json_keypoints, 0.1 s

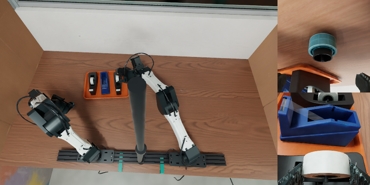R 495 166 87, 5 87 -50, 95 12 30, 49. L 305 481 66, 47 -26 -84, 48 88 0, 84. Camera -107 17 1025, 47 1 -88, 4 -100 1
{"right": {"points": [489.1, 62.6, 147.1, 461.9, 162.3, 77.1, 527.3, 170.6, 97.6]}, "left": {"points": [248.5, 512.5, 166.7, 330.1, 526.6, 65.5, 279.8, 435.7, 65.7]}}

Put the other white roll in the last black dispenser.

{"right": {"points": [489.7, 62.5, 144.1, 482.5, 164.9, 80.5, 507.2, 168.1, 88.2]}, "left": {"points": [248.4, 513.3, 160.8, 325.3, 517.7, 59.7, 284.7, 444.2, 60.5]}}
